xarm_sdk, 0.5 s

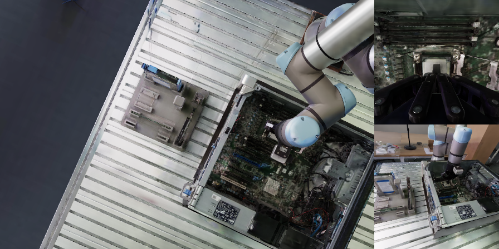R 334 -29 53, 0 0 -100, 2 100 0, 0. Camera 481 -278 1494, -4 -2 -100, -40 92 0
arm.set_servo_cartesian([334.3, -28.5, 52.7, 180.0, -0.2, 178.6])
arm.set_gripper_position(0)

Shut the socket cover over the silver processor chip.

arm.set_servo_cartesian([335.1, -8.0, 84.3, 180.1, 0.0, 178.6])
